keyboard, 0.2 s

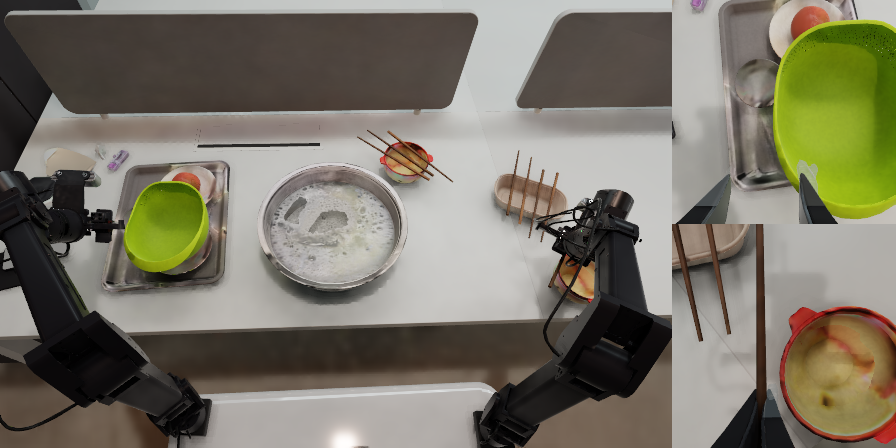R 533 791 438, 25 89 37, 82 0 -57, 5. L -459 688 431, 2 82 57, 100 0 -3, 43. Camera 915, 1 84 54, 100 -2 0

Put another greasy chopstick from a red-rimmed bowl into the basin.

R> a29 r3 w5 q4 x5
